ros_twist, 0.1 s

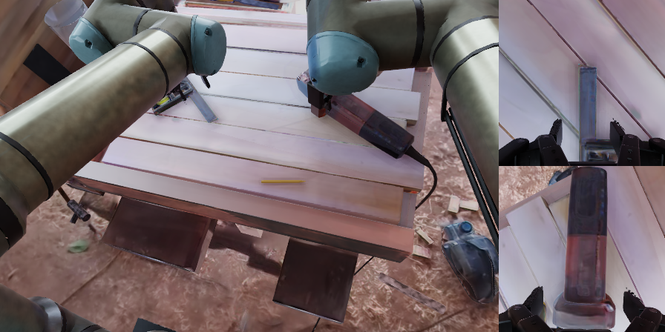R 589 14 200, 11 -8 -99, -89 43 -13, 87. L 570 337 156, 0 -3 -100, -76 65 -2, 56. Camera 152 -27 768, 38 26 -89, 29 -94 -16

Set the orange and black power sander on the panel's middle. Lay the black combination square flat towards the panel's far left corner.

right_twist: {linear: {x: 0.001, y: 0.000, z: -0.057}, angular: {x: 0.00, y: -0.01, z: 0.05}}
right_gripper: {position: 0.088}
left_twist: {linear: {x: 0.002, y: 0.001, z: -0.041}, angular: {x: 0.00, y: 0.00, z: 0.00}}
left_gripper: {position: 0.052}
